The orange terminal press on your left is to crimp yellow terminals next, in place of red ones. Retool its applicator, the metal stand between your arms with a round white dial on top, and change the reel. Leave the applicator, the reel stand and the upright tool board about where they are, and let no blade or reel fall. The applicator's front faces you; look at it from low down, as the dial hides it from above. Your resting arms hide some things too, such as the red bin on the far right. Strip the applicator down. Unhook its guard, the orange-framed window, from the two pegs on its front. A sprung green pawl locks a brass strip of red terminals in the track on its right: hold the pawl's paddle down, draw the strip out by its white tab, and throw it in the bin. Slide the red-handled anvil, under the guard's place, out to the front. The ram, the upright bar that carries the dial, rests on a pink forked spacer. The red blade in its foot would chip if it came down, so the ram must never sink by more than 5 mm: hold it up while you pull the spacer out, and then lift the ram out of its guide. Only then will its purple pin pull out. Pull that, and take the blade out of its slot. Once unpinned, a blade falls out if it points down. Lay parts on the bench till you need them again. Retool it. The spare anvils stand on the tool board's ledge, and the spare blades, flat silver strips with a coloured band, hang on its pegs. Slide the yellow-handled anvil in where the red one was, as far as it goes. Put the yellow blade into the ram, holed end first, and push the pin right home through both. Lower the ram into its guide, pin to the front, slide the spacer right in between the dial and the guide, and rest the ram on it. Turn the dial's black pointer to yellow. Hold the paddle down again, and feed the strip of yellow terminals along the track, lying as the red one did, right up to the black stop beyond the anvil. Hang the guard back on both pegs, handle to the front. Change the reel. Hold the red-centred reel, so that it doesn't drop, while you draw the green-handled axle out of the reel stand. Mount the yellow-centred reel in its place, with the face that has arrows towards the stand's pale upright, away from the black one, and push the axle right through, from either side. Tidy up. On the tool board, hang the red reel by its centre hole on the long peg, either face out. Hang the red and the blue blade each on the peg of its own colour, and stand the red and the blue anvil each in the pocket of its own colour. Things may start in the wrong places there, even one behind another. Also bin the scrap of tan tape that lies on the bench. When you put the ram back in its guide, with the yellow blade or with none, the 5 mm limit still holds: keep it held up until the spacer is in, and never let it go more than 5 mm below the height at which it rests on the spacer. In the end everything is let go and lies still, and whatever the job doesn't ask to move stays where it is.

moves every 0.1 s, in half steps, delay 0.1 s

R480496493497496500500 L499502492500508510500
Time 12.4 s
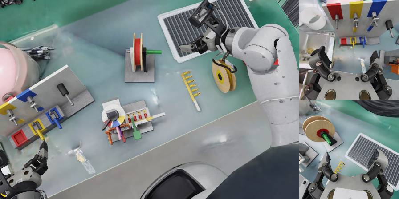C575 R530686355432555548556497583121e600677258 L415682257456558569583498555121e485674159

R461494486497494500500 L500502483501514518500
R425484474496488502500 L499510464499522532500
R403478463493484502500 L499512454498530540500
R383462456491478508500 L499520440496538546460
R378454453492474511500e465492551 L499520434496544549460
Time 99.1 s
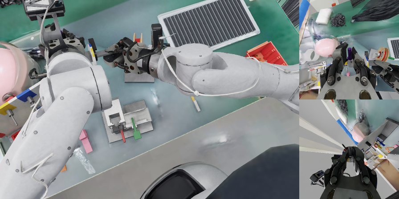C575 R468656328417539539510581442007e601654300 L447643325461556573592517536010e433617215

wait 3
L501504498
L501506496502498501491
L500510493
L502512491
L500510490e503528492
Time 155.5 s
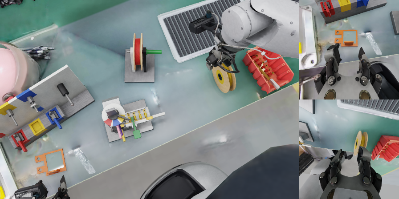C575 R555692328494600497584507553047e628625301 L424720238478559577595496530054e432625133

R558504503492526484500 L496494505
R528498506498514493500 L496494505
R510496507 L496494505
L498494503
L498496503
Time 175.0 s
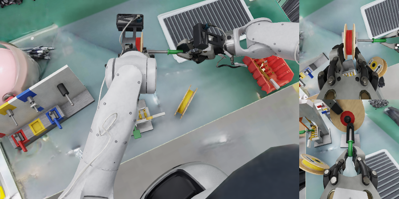C575 R522697341407537499497495600013e628618303 L491682330499582557600499504028e466644227

L493424482e459466505
L482434484502506504490e450460503
L472446487499512512490
L441464476497520518490
L419470465496530522490
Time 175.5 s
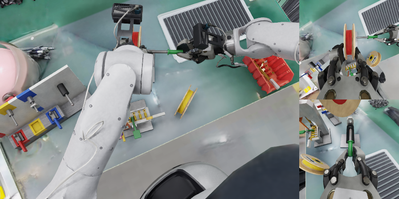C575 R522697341407537499497495600013e628618303 L488667325500582557600503496028e457637226

L398474447496532519490e407466451
L400468436496534512490e401462439
L400468426496534509490
L408470420496534505490
L415472413496534499490
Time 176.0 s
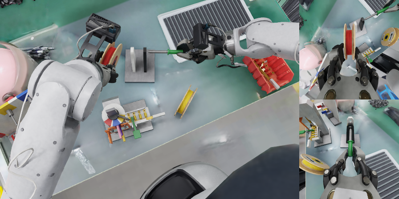C575 R522697341407537499497495600013e628618303 L466660311509585552592513462028e438631214

L419478408494532498490e431462415
L423488409491532498490e437454417
L423496409490532503490
L436518425487526508490
L446534442486522512490
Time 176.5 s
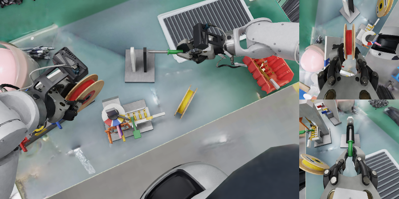C575 R522697341407537499497495600013e628618303 L449657290526588540575508434028e425624196

L461562472483518517490e489470494
L464580491481514523490e497470515
L472580504483510523490
L481570513490506517490
L489554512494502508490
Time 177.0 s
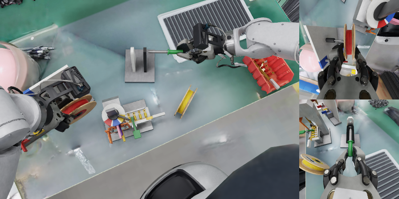C575 R522697341407537499497495600013e628618303 L441672286516596524563509423028e424621197

L490544507e498486509
L489522504e494478501
L482506497
L486498499
L490498500
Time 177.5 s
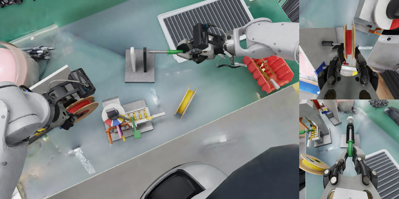C575 R522697341407537499497495600013e628618303 L441679287515596522561508422028e425620199

L490498500
L490498500
L490498500
L490498500
L490498500
L491498498
L494500501
L497500500
hold
